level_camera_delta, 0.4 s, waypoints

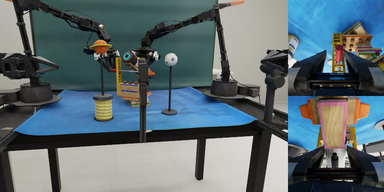R -18 91 1076, -26 84 -47, 89 2 -46, 43. L -166 96 1022, 25 96 -9, 45 -3 89, 33. Camera 274, 0 22 98, 100 0 0

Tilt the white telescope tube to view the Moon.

R500500500500500500488 L501502507498500500501
